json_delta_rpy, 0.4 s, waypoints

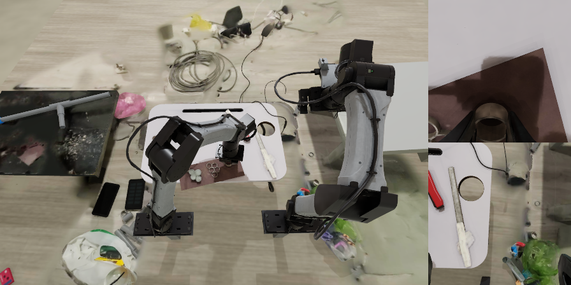R 278 -270 311, 47 0 -88, 2 -100 1, 98. L 233 -14 24, -1 1 -100, -18 -98 -1, 24. Camera -158 33 848, 50 1 -86, -2 -100 -2

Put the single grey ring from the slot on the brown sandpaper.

{"right": {"position": {"x": -0.1, "y": 0.0, "z": 0.1}}, "left": {"position": {"x": -2.0, "y": -3.7, "z": -2.0}, "rotation": {"roll": -0.5, "pitch": -0.1, "yaw": 0.3}, "grip": 0.00}}
